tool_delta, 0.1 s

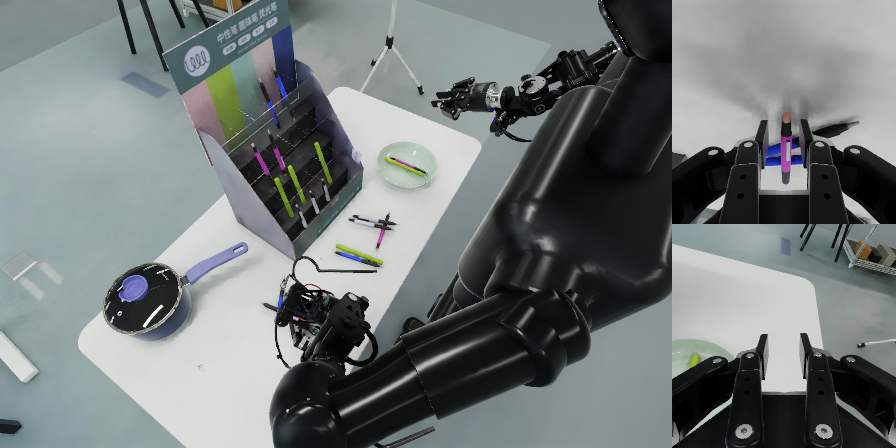R 299 653 862, -65 49 58, 52 -27 81, 30. L -77 840 274, -32 91 27, -40 12 -91, 29. Camera 860, 0 84 55, 100 0 0

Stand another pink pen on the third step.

R500500500 L496499500500500500471
